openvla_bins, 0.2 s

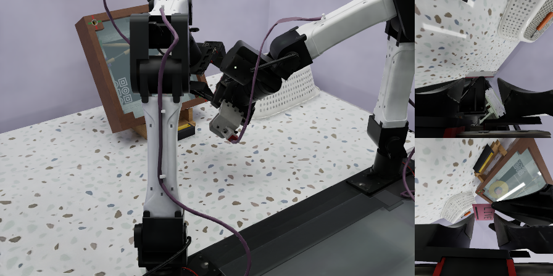R 46 -109 1125, -49 21 84, -79 -51 -33, 49. L 23 -130 1119, 37 54 76, 38 -83 41, 84. Camera 654, 0 -86 -51

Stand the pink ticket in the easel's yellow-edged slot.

128 128 128 128 128 128 87 129 130 131 128 128 128 247
